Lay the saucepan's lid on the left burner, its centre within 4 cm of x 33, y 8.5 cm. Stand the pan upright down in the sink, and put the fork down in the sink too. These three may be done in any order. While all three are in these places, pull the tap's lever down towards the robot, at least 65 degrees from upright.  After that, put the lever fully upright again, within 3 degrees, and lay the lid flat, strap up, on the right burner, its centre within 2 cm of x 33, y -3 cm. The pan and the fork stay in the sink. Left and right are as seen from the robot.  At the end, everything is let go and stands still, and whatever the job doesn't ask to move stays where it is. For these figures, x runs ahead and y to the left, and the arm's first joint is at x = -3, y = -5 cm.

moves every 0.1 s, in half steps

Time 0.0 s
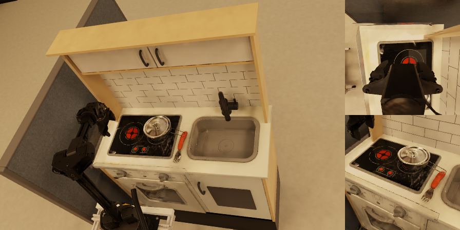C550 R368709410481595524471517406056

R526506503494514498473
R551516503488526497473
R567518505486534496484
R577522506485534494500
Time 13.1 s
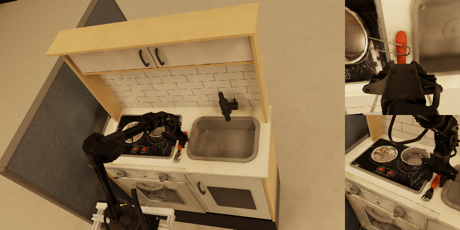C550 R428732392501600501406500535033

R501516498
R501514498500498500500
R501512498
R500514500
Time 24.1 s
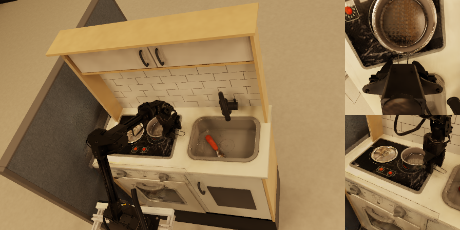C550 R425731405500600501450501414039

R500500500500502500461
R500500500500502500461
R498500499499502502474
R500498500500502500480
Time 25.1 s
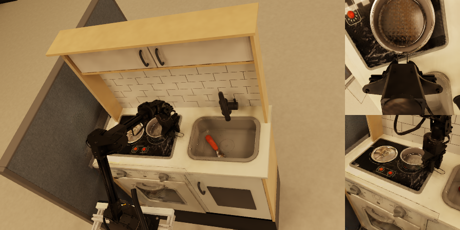C550 R424730403499600498441498419021

R512486501502540499490
R512486501505540497490
R513490497502542499490
R515492498502542499490
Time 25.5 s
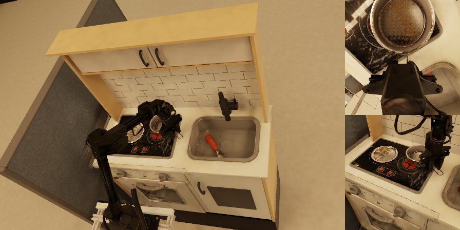C550 R425730403499600498422498438021

R516494496502542499490
R516494496502542499490
R516498496502542499490
R514498493502540499490
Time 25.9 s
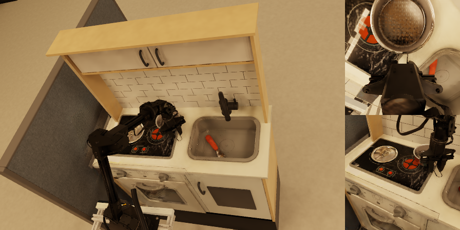C550 R426730402499600498407498462021

R514498493502542499490
R516498496502542499490
R516496494502542499490
R516498494502542499490
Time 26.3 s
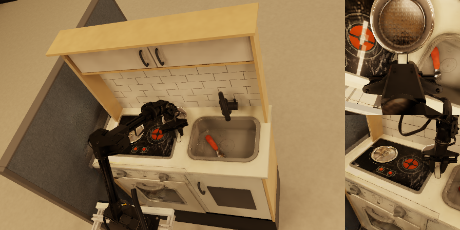C550 R428730402499600499401499489021

R518496492502542499490
R521494491502542499490
R522492487502542499490
R522488487502542499490
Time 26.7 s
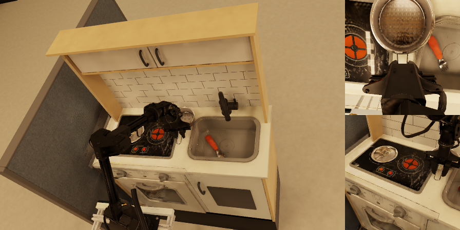C550 R429730401499600499401499516021

R522484487502542499490
R525482482502546499490
R526480480501544498490
R525476484503542497490
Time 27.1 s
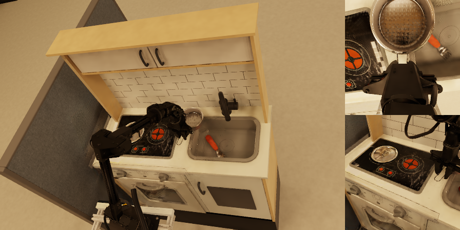C550 R432730398498600500411499545021

R524476486503542497490
R523476483502542499490
R524478486502542499490
R526478488503542497490
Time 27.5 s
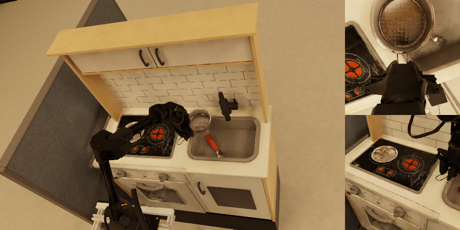C550 R435728396498600500426499568021

R528480487501542496490
R530480487501542498490
R538480489503542497490
R545482493503542497490
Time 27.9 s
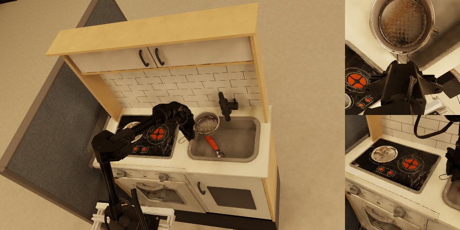C550 R440726394498600500448499585021

R547488494501542498490
R549492496501542498490
R547498496501542498490
R547500494501542498490
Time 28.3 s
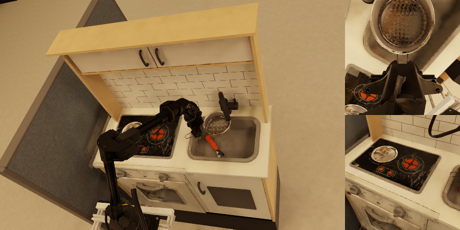C550 R447724395499600502474498596021

R547500496501542498490
R545502495498542499490
R541506492498542499490
R537510493498542499490
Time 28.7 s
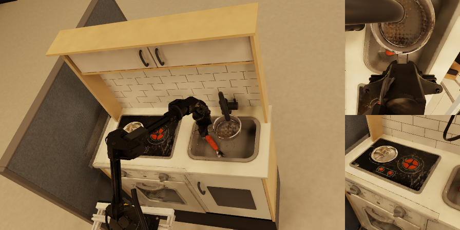C550 R454726395499600502502498600021

R529536493498526499490
R522558493501510498490
R518568492
R514544493
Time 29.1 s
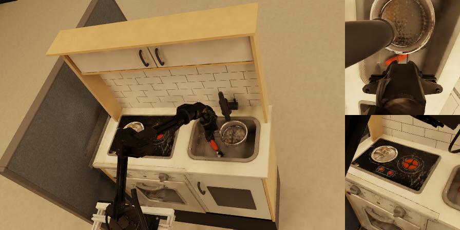C550 R457735396499600501509499600021

R508536492
R507534496
R508532494
R506530493
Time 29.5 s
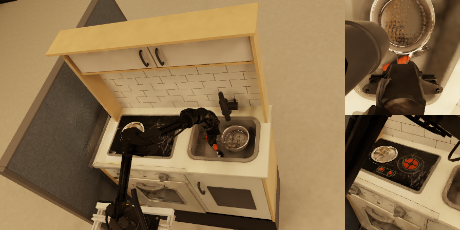C550 R458742395500600501509499600021

R507522496
R507516496
R507514496
R507512496
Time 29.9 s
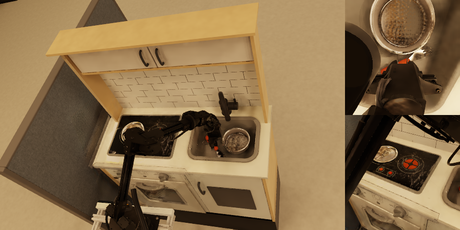C550 R458746395500600501510499600021

R507514496
R507512496
R507508496
R507500496
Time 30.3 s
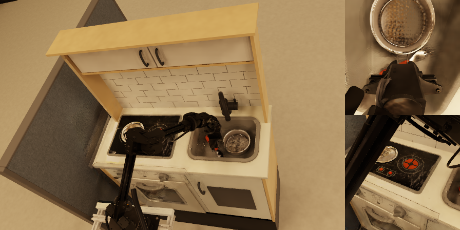C550 R458748395500600501510499600021

R507498498
R507500496
R507500496
R507498498
R507500496
R505500497
R503500497
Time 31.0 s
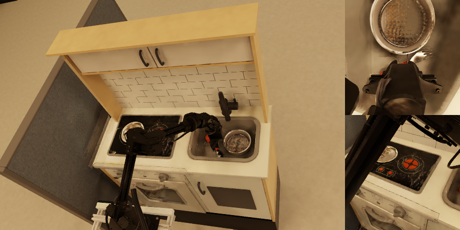C550 R458748395500600502510498599021

hold
hold
R501500498498500501520
R500500500498500499520
R498500499500500500516
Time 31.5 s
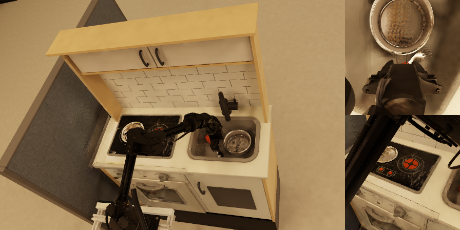C550 R459748395500600501510499599038

hold
hold
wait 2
R498456499
R500412500
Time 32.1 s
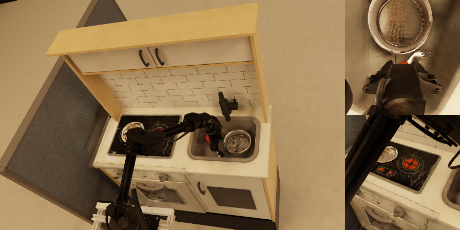C550 R458746394498600499510501599039

R496386491500506500500
R494374482503510497500
R494378467503516495500
R496384458503518495500
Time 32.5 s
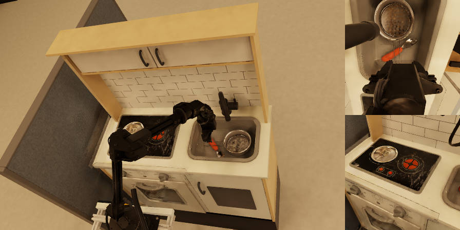C550 R456724390498600500516500599039

R531400459503512497500
R565410465505504497500
R581436475
R577458481502500499500
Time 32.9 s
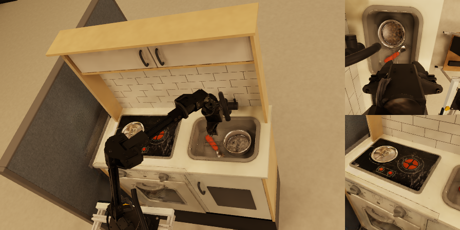C550 R467707384501600503520497598039

R572474486
R572490494503498503500
R575494499505496503500
R559502497505498503500
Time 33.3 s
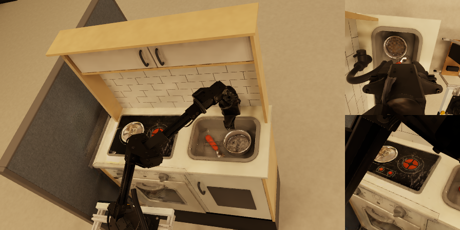C550 R479702383502600504518496598039

R540520506519498507500
R529528514531496508500
R526536521535498507500
R527538524536500503500
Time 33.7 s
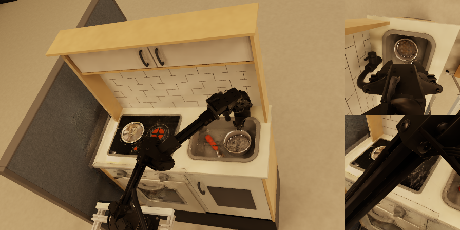C550 R485706387496598521516479597039

R520538528536498505500
R513536530536498505500
R505534543535498509500
R500532556536496511500
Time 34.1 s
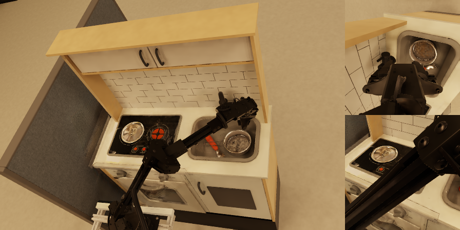C550 R488712396491587549516453587039

R495530561532496510500
R490522555527496509500
R487514550521496506500
R491506533514496502500
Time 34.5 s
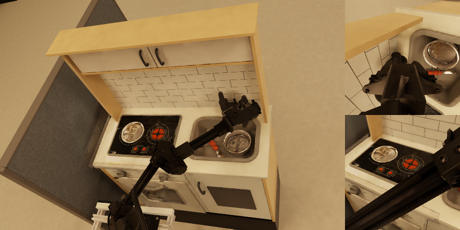C550 R488716403486577562519440578039

R490504530512496501500
R491502533514496504500
R492504531512496503500
R489508528510496503500
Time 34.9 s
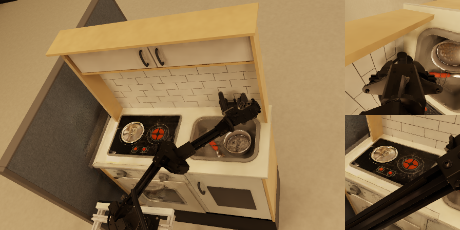C550 R487716407484571568519434573039

R489506526508496502500
R489504526508496502500
R492504525510496501500
R490504524510496503500
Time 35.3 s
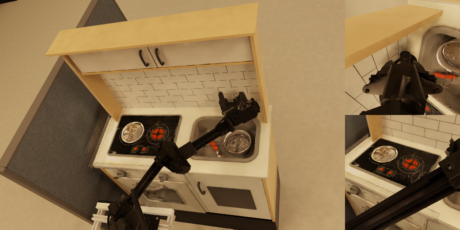C550 R486717410482568571519432570039

R493504519506498500500
R495502513
R493498511
R494498509
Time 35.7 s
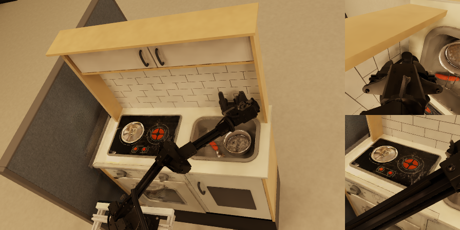C550 R486717412482566573519430569039

R494496509
R494496509
R496498507
R498498506
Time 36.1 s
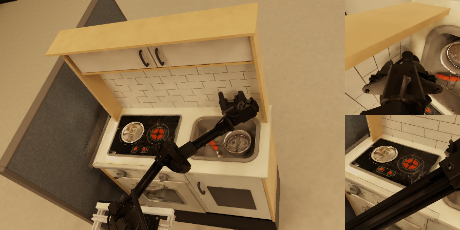C550 R485717413482566573519430569039

R497498503
hold
hold
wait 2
R497506510
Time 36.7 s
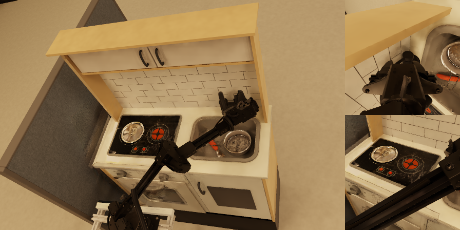C550 R485717413482566573518429568039

R495514517
R492516523
R488520524
R492516516
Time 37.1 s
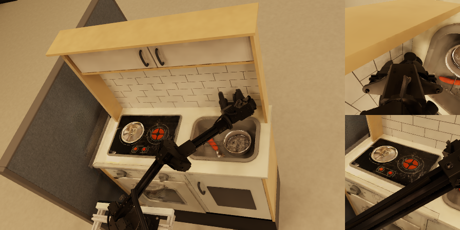C550 R484719417482566573517429568039

R497508505
R494516482504500501500
R491526463508500500500
R494516466
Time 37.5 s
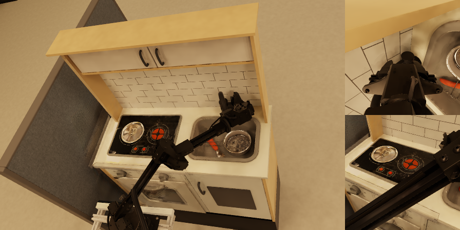C550 R482722416481562577516425564039

R498518468502502501500
R500526469504502499500
R500530467502502501500
R503524474
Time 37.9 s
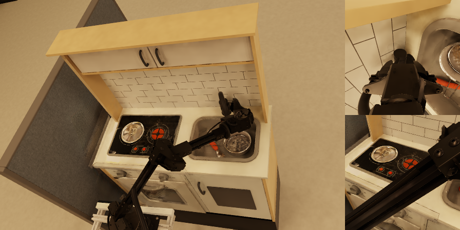C550 R480725413481559579514423562039

R506520479499504502500
R506518483502502501500
R505522483
R506520483502502501500
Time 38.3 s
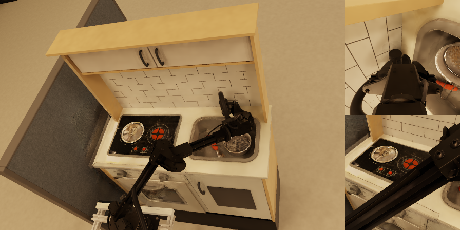C550 R480726412481558580513421560039

R505524483
R505526481501504502500
R505524481
R505520483
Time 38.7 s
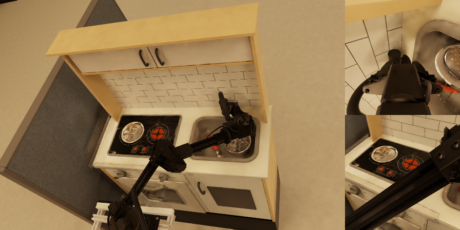C550 R480727412482555582513419557039

R506520483495504503500
R506518485
R506518485
R505514487
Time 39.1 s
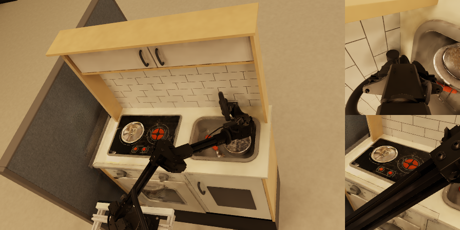C550 R480728411482555582514419557039

R505512489
R504508493
R501506496
hold
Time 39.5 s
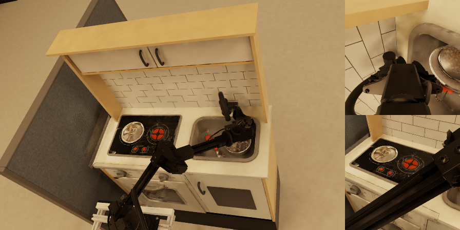C550 R481729410483556581515420558039

hold
hold
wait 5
R486480515500500500485
R470462529500498500485
